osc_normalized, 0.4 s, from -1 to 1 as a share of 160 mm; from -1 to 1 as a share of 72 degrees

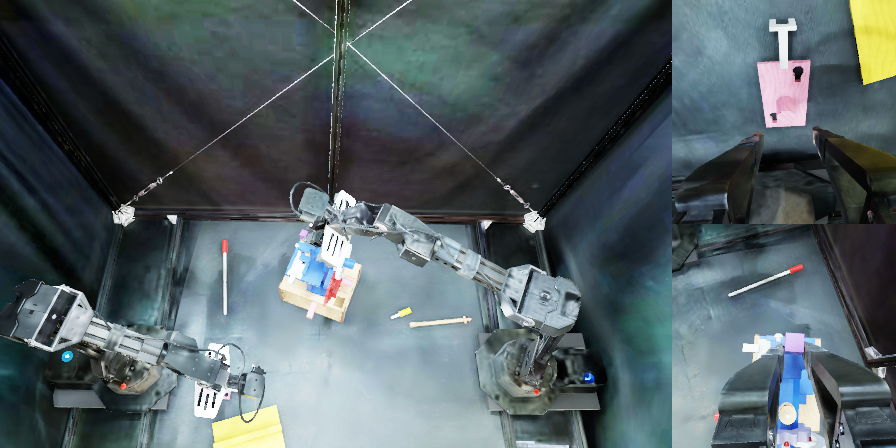R 222 53 321, 20 67 -72, 97 -26 2, 13. L -45 277 66, 2 16 -99, -100 9 0, 38. Camera -214 21 1231, 45 -3 -89, 0 -100 3

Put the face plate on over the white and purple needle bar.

[0.000, 0.000, 0.000, 0.000, 0.000, 0.000, 1.00, -0.012, 0.032, -0.128, 0.007, 0.000, -0.010, -0.28]
